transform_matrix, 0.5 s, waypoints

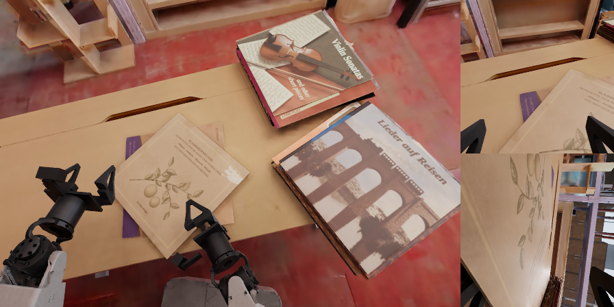R 386 15 57, 73 61 -30, 23 20 95, 89. L 443 250 173, 93 0 -36, 0 -100 -1, 89. Camera 280 -152 725, 37 14 -92, 11 -99 -10
right matrix: -0.642 0.231 0.731 0.386 0.766 0.196 0.612 0.015 -0.002 0.953 -0.302 0.057; gripper: 0.089
left matrix: 0.356 0.000 0.934 0.443 -0.011 -1.000 0.004 0.250 0.934 -0.011 -0.356 0.173; gripper: 0.089

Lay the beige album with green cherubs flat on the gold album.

right matrix: -0.640 0.376 0.670 0.385 0.768 0.316 0.556 0.013 -0.003 0.871 -0.491 0.054; gripper: 0.090
